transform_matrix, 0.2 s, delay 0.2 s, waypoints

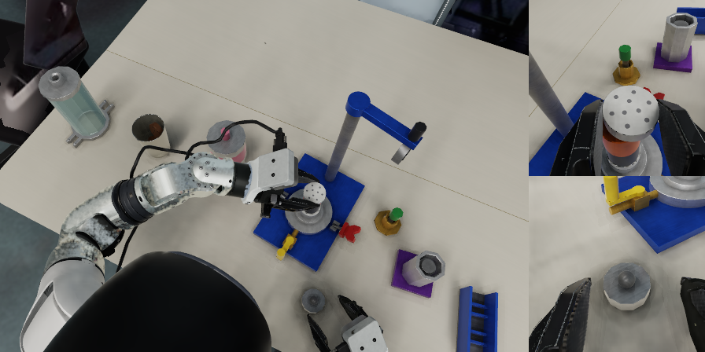R 188 -96 47, 42 81 -41, 87 -48 -5, 56. L 318 12 131, 46 -81 -36, -88 -48 -5, 34. Camera 92 -37 697, 34 21 -92, 52 -85 0
right matrix: 0.242 0.874 0.422 0.188 0.335 -0.483 0.809 -0.096 0.911 -0.055 -0.409 0.047; gripper: 0.056
left matrix: 0.129 -0.878 0.461 0.318 -0.337 -0.476 -0.812 0.012 0.933 -0.050 -0.357 0.131; gripper: 0.034

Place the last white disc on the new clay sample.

right matrix: 0.225 0.863 0.452 0.177 0.370 -0.505 0.780 -0.104 0.901 -0.008 -0.433 0.032
left matrix: 0.199 -0.864 0.463 0.326 -0.321 -0.504 -0.802 0.013 0.926 0.011 -0.377 0.134; gripper: 0.027
